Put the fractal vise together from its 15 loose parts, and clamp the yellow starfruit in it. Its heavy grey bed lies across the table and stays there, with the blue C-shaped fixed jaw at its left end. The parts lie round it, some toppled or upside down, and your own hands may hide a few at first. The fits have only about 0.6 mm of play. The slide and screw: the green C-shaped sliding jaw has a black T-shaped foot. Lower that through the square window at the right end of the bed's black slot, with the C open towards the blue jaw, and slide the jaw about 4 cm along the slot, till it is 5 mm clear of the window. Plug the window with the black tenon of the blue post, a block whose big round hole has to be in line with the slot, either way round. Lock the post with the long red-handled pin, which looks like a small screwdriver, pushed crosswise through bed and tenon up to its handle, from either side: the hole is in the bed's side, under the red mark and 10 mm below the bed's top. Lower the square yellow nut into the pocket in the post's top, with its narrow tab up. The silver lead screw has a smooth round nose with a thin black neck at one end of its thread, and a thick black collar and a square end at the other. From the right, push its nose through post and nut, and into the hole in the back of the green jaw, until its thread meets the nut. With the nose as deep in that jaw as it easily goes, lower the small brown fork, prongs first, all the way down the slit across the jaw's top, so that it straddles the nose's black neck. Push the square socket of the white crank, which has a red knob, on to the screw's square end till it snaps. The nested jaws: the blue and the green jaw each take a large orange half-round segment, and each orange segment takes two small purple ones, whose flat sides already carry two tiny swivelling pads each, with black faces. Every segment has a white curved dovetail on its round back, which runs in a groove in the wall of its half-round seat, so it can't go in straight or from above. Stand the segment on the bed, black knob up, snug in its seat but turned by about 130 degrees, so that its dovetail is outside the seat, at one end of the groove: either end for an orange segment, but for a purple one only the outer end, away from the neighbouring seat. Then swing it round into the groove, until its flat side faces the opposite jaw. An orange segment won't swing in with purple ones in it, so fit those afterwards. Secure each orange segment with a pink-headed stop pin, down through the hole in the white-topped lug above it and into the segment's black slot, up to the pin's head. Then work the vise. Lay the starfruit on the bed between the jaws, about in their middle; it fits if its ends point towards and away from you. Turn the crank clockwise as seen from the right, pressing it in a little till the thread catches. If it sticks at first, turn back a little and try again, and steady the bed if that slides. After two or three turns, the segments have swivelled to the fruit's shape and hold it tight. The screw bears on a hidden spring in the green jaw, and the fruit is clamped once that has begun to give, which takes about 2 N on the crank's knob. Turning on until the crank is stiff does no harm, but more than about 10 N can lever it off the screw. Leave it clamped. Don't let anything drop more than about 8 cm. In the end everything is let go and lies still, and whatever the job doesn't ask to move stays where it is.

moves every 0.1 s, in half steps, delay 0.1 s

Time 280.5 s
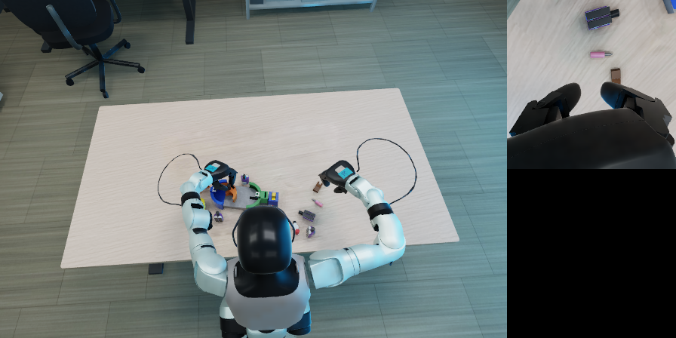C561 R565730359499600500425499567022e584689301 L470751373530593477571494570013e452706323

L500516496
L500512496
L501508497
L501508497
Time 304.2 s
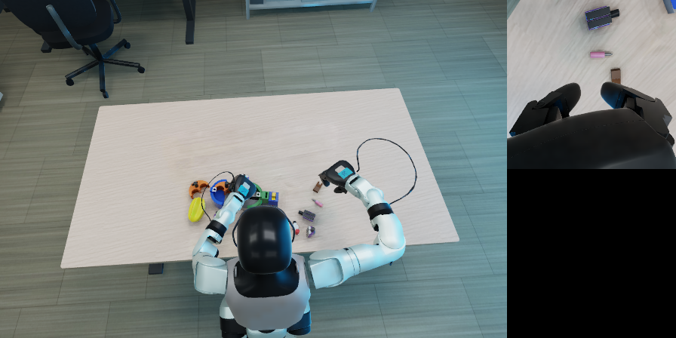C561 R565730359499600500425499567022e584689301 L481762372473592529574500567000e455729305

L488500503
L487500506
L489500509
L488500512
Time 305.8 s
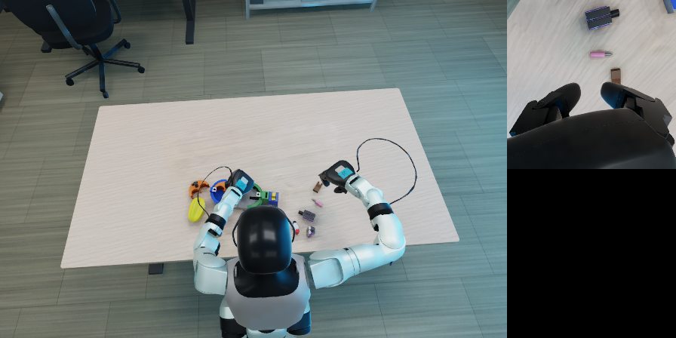C561 R565730359499600500425499567022e584689301 L480762377475592530575499566000e457726310

hold
hold
L500500500497496499500
L506500499
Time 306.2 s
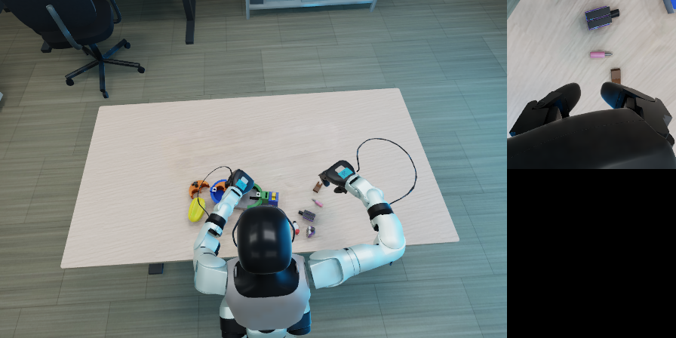C561 R565730359499600500425499567022e584689301 L480762377474592530575499566000e457726310

L508500490
L511500484499496498500
L510498482
L508498483
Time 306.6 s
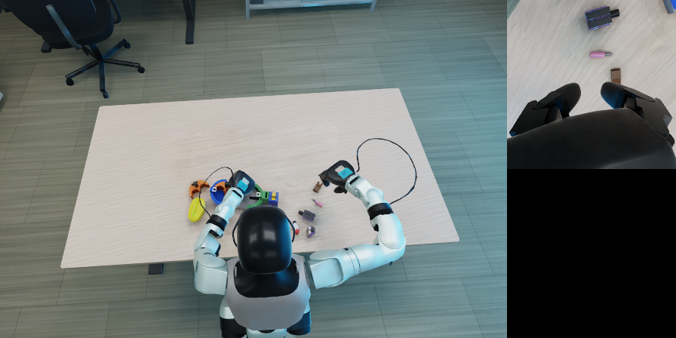C561 R565730359499600500425499567022e584689301 L481762376474592528574500567000e457727309

L507498489
L504498488
L500498486
L500498486
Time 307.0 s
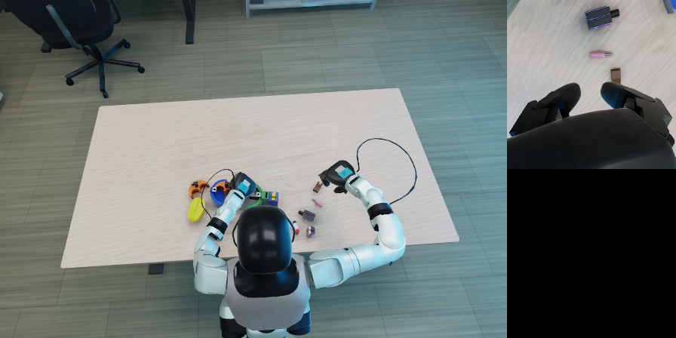C561 R565730359499600500425499567022e584689301 L482762373475593528574499568000e457728307

L500498493
hold
hold
hold
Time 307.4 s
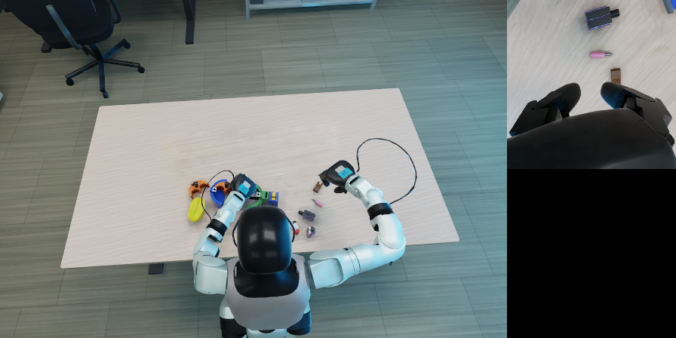C561 R565730359499600500425499567022e584689301 L482762372475593528574499568000e456729306

L495502496
L490502492
L486502497
L487498501
L488498507
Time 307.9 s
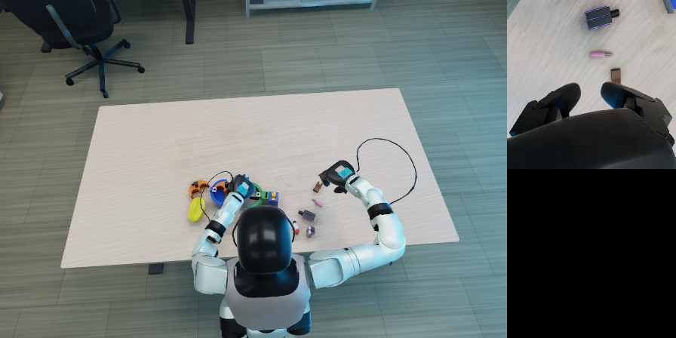C561 R565730359499600500425499567022e584689301 L480762371474592528574500568000e455729305

L485498509
L484500512
L485500514
L484500517
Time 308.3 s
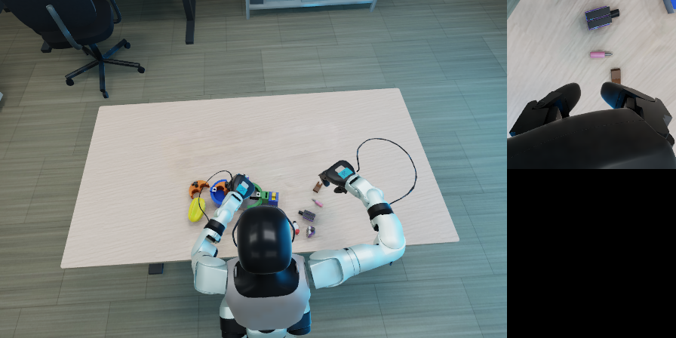C561 R565730359499600500425499567022e584689301 L480762372475592529575499566000e455728306

L484502517499494503500
L483502518499494503500
L500500500500500500500
L500500500
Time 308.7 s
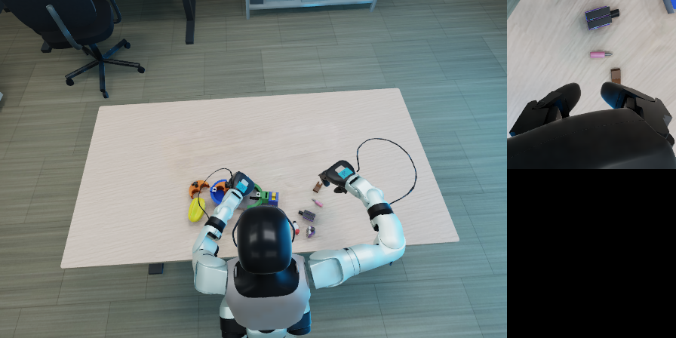C561 R565730359499600500425499567022e584689301 L480762375475592529575499566000e456728308

hold
hold
hold
L501500502
L504500502500498500500
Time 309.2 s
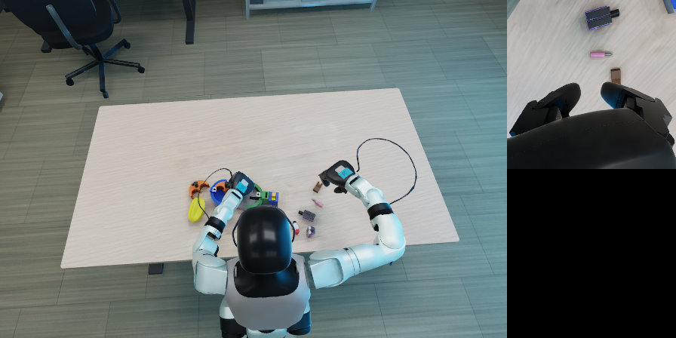C561 R565730359499600500425499567022e584689301 L480762374475592529575499566000e456728308

L509490504500496500500
L512480504
L511462503500498500500
L508450502
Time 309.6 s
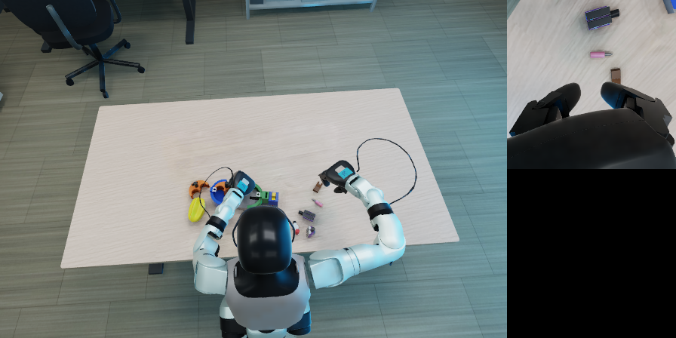C561 R565730359499600500425499567022e584689301 L481761375474592528574500567000e456727308

L506456501
L504466500
L504480500
L504488502
